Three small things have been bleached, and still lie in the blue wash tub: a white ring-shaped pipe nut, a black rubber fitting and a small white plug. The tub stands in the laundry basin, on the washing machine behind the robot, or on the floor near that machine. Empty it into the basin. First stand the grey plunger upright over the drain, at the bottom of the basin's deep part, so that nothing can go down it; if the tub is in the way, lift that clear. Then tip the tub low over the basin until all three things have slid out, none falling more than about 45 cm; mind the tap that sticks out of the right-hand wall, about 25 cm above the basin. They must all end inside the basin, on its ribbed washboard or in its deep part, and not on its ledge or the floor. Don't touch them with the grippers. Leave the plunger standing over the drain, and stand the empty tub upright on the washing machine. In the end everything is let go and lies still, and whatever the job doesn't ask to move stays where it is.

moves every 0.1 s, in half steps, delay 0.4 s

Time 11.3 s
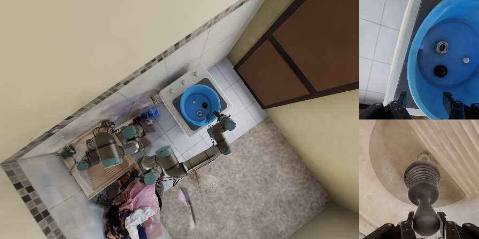C587 R280850180457590506491502400041 L589809278499595533422479559062

hold
R500518500 L498516499
R498534499 L498532499
R497572500 L498562499
R497604500 L498586496
R497634500 L498604496
R497654500500502500490 L498616496
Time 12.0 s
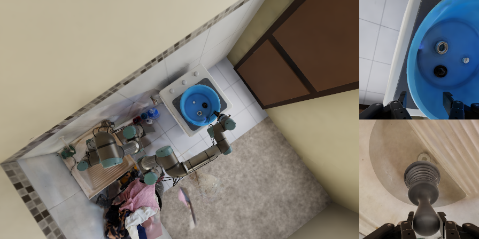C587 R280850180457590506491502400041 L589810278499595532422479559062

R499662502 L498614496
R500664503 L498610499
R503650502 L498586499
R505634504 L498566499
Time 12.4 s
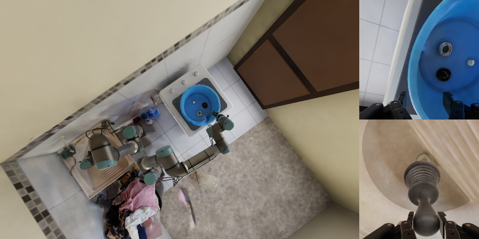C587 R279863179456590506491502400041 L588820278499595533422479559062

R506608502 L498544499
R506588502 L501526498
R504566501 L501516498
R506550499 L501508498
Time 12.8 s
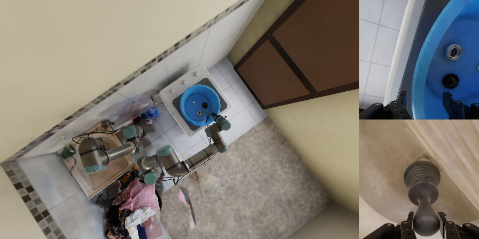C587 R279882179456590506491502400041 L588832278499595533422479559062

R503532500 L501506498
R503520500
R502512501
R500506500
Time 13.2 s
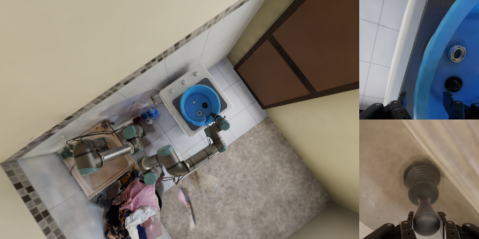C587 R279892180456590506490502400041 L588835278499595533422479559062

hold
hold
hold
hold
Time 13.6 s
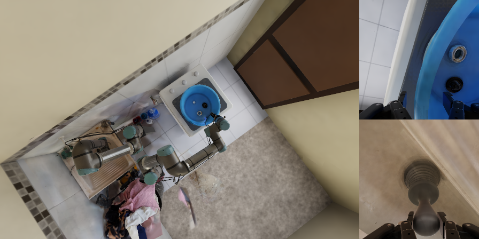C587 R279894179456590506490502400041 L588835278499595533422479559062

R500500500500500500522 L500498500500500500460
R502500501500500500522 L499498502500500500460
R502500501500500500521 L499498502500500500460
R502500501500500500521
R502500501500500500517 L499498502500500500460
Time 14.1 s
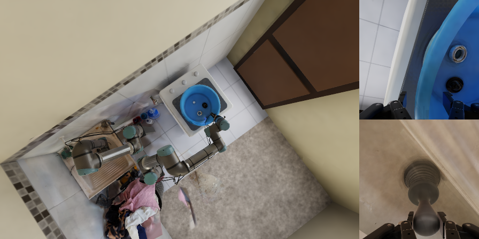C587 R279894179456590506490502400041 L588836278499595533422479559062

L499498502500500500466
L500498500500500500478
L500498500500500500478
L500500500500500500487
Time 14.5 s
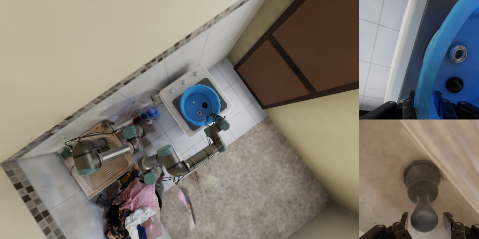C587 R279894179456590506490502400062 L588836278499595533422479559022

L500500500500500500487
L500500500500500500487
hold
hold
